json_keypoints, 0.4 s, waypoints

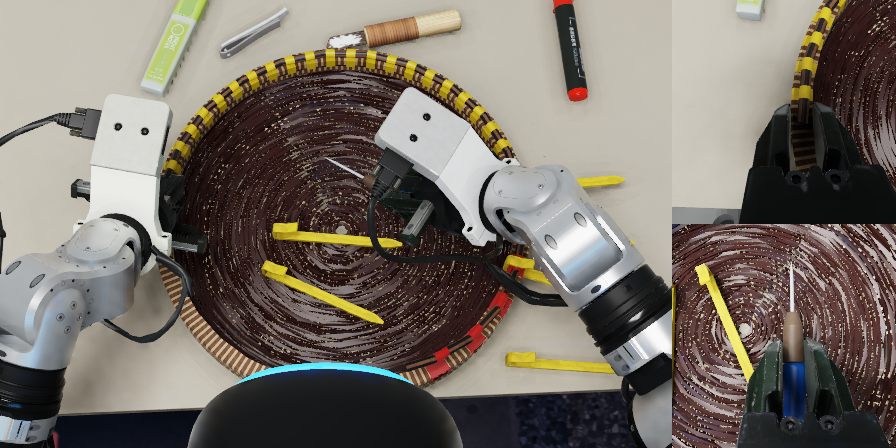R 346 -40 41, 35 66 -66, 87 -49 -3, 13. L 352 154 47, 73 -12 -68, -17 -99 0, 14. Camera -2 0 864, 36 1 -93, 1 -100 -1
{"right": {"points": [303.7, -118.9, 120.2, 331.6, -31.5, 41.0, 360.7, -48.1, 40.1]}, "left": {"points": [264.4, 168.4, 127.7, 348.7, 136.6, 46.7, 354.5, 170.4, 46.7]}}

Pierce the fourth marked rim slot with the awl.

{"right": {"points": [304.0, -116.5, 105.7, 340.3, -35.7, 24.2, 357.4, -46.0, 23.9]}, "left": {"points": [264.3, 168.4, 127.6, 349.9, 143.7, 46.7, 353.3, 163.4, 46.7]}}
